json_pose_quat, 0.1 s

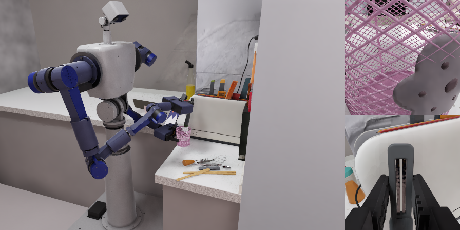R 384 169 239, 43 89 -13, 88 -44 -14, 16. L 344 144 37, 94 -34 -8, -34 -94 1, 81. Camera 756 -1148 670, -32 88 -34, 94 34 0
{"right": {"position": [0.384, 0.169, 0.239], "rotation": [0.391, -0.663, -0.354, -0.532], "gripper": 0.016}, "left": {"position": [0.344, 0.144, 0.037], "rotation": [0.120, 0.723, -0.125, 0.668], "gripper": 0.081}}

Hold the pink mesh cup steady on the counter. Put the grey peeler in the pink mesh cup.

{"right": {"position": [0.380, 0.168, 0.204], "rotation": [0.392, -0.664, -0.354, -0.529], "gripper": 0.010}, "left": {"gripper": 0.074}}
